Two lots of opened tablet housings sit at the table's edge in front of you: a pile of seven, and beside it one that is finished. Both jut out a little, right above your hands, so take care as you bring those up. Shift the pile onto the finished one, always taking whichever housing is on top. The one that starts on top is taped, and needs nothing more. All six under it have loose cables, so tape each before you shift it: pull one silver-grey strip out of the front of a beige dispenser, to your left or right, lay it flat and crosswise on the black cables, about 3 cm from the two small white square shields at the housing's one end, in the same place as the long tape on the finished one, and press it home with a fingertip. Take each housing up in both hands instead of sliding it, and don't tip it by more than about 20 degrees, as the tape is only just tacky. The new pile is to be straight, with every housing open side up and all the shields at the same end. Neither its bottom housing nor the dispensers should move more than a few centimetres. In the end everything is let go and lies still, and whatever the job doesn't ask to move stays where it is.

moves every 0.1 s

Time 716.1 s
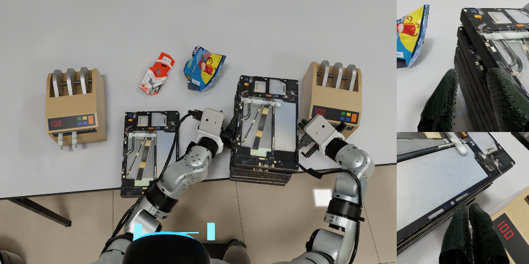C567 R564702343457549576568462563000e566686265 L519702349542535584591487459027e468697279

R492508500499497501500 L510508494499504500500
R493505500499498500500 L506506497499503500500
R495502500500499500500 L502504499499503500500
R497501499500500499500 L498503501
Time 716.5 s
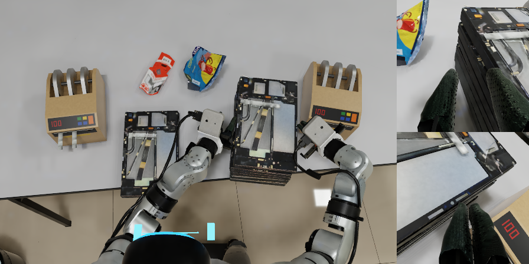C567 R564704343457550575568463563000e566687265 L519704349543535583590487459027e468697279

R500500499500502499500 L494503503499502501500
R502494498 L486500500499502507500
R505487496 L478498496500503513500
R502479496500500500500 L465500492500504523500
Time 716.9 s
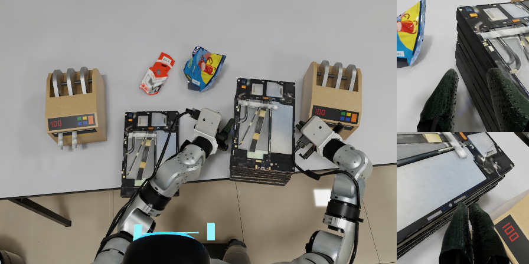C567 R562702342457550575567462564000e566687264 L517703348547538580588492453028e464697280

R499474497 L454503491500504531500
R485477498 L448508488499504536500
R473478499499502500500 L446508485499504537500
R463485499 L448508485499503533500
